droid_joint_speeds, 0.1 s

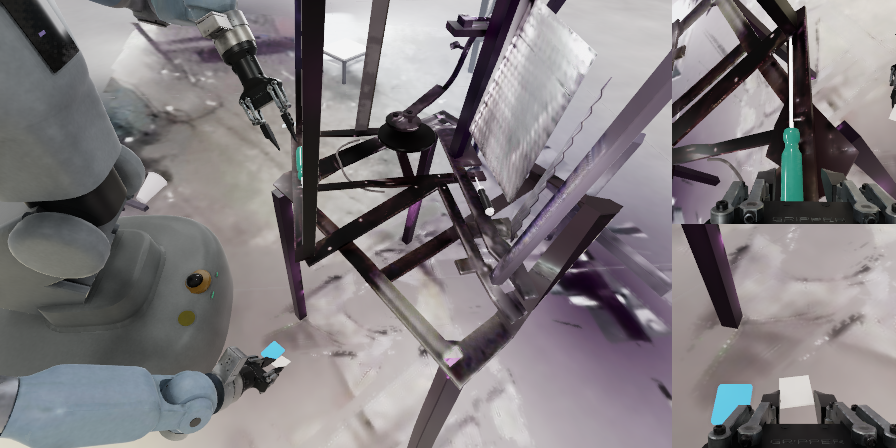R joints -62 59 -5 61 9 1 -21, 333 -185 131, 42 47 -78, 73 -68 -2, 29. L joints 35 -30 2 -131 1 40 53, 398 88 617, 41 -50 -76, -88 -1 -47, 40. Camera 461 -521 1026, 5 67 -74, 100 -7 0

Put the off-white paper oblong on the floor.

[0.12, 0.31, -0.06, -0.42, -0.09, -0.13, 0.25, 0.83, 0.00, 0.00, 0.00, 0.00, 0.00, 0.00, 0.00, 0.61]
